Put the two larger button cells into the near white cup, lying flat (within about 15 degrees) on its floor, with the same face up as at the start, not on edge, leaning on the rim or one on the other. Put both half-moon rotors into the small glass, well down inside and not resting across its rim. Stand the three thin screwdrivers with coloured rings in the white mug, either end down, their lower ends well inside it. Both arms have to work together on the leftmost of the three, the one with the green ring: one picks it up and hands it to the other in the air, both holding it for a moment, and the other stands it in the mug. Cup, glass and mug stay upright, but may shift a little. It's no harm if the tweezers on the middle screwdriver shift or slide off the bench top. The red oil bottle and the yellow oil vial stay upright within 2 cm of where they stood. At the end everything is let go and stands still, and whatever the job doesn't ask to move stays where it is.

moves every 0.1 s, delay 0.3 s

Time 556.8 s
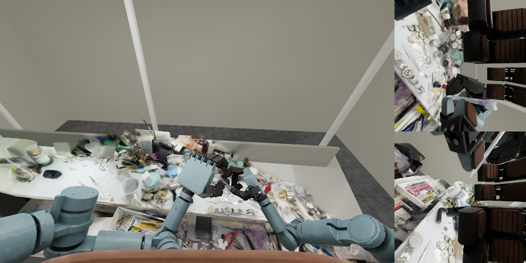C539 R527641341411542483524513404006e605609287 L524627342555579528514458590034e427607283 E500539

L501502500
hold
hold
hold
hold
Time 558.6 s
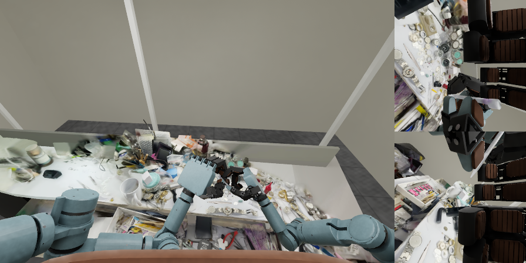C539 R527641341411542483524513404006e605609287 L524627341555579528514459590009e427607282 E500539

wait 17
R499501500500500500518
R499501500500500500518
R500501500500500500508
hold
hold
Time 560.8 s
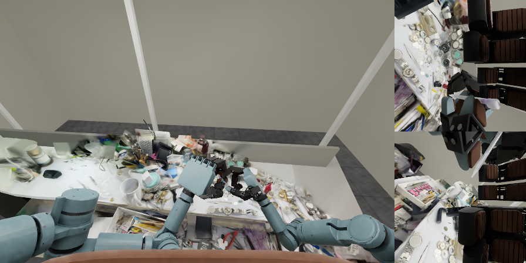C539 R527641341411542483524513404021e605609287 L524627341555579527514459590006e427607282 E500539

hold
R500500500500500500507 L497496500
R500500500500500500507 L495492499
L494491500
R500500500500500500540 L495491500
R500500500500500500540 L495492500
R500500500500500500540 L496493500
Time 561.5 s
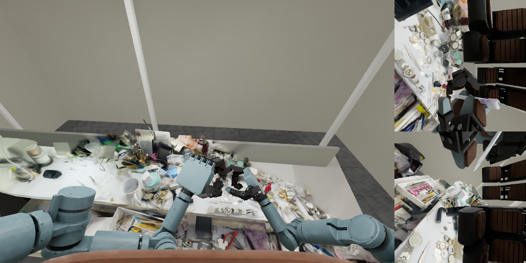C539 R527641341411542483524513404027e605609287 L522625341555579528514459590006e424607284 E500539

R500501500500500500536 L496494500
R500500500500500500522 L497494501
R500500499500500500507 L497495501
L497496500
L497496500
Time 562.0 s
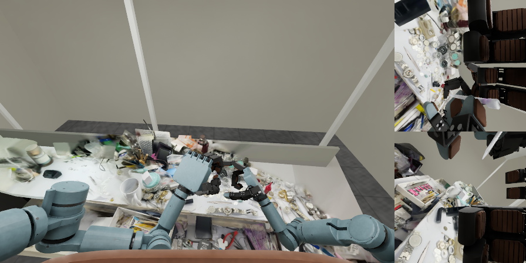C539 R527641341411542483524513404099e605609287 L520621341555579527514459590006e420605286 E500539

L498496500
L498497500
L498497500
L499497500
L499498500
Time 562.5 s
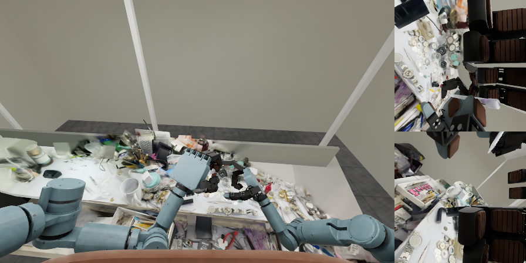C539 R527641341411542483524513404100e605609287 L519619341555579527514459590006e418605288 E500539

hold
L499499500
L500498500
L500498500
L500498500
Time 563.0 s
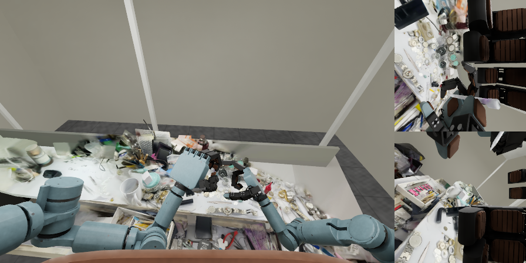C539 R527641341411542483524513404100e605609287 L518618341555579527514459590006e417604288 E500539

L500498500
L500498500
L500497500
L500498500
L500498500
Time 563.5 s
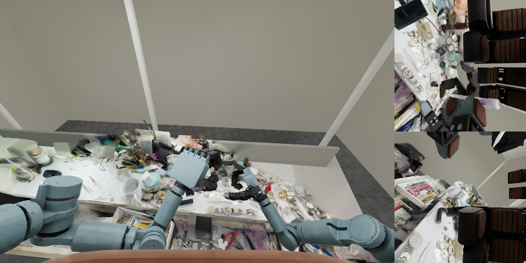C539 R527641341411542483524513404100e605609287 L518616341555579527514459590006e416604289 E500539

L500498500
hold
hold
hold
hold
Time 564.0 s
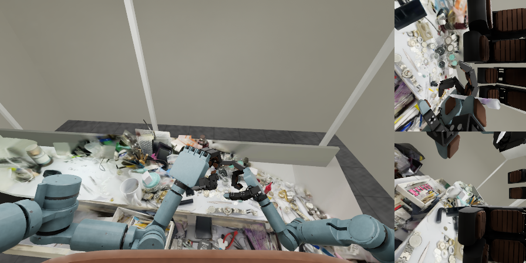C539 R527641341411542483524513404100e605609287 L518615341555579527514459590006e414602290 E500539

hold
L495500502e495498502
L481499508500498502500e484493508
L464497514500495505500e470486514
L449496518499494507500e459479517
L438495518498493508500e451473516
L432494515497491509500e449469512
L433494510496491510500e451467507
